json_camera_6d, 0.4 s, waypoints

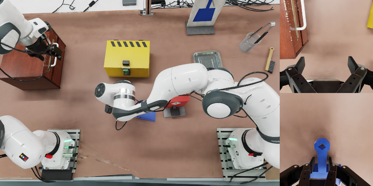R -40 102 1046, 39 32 86, 9 -94 32, 38. L -449 -172 856, 5 32 95, 100 -2 -5, 88. Camera 1038, -5 -32 -95
{"right": {"position": [-0.040, 0.102, 1.046], "rotation": [-0.917, 0.046, 0.396, 0.089, -0.945, 0.316], "gripper": 0.038}, "left": {"position": [-0.449, -0.172, 0.856], "rotation": [-0.003, -0.948, 0.318, 0.999, -0.019, -0.045], "gripper": 0.088}}

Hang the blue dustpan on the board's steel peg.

{"right": {"position": [-0.037, 0.100, 1.043], "rotation": [-0.917, 0.042, 0.396, 0.092, -0.945, 0.313], "gripper": 0.000}, "left": {"position": [-0.449, -0.172, 0.856], "rotation": [-0.003, -0.948, 0.318, 0.999, -0.019, -0.045], "gripper": 0.088}}
